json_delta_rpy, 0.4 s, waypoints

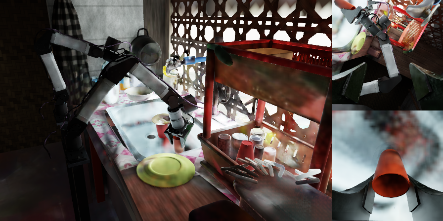R 448 -281 -41, 34 21 -92, 48 -88 -2, 54. L 349 6 265, 58 -74 -33, 45 -3 89, 86. Camera -86 -1213 550, 42 83 -37, 89 -45 0

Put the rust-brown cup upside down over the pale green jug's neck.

{"right": {"position": {"x": -2.2, "y": 12.3, "z": 63.1}, "rotation": {"roll": 6.0, "pitch": -2.3, "yaw": -0.5}, "grip": 0.16}, "left": {"position": {"x": 19.6, "y": -7.6, "z": -3.0}, "rotation": {"roll": 0.2, "pitch": -0.6, "yaw": 1.7}, "grip": 1.00}}
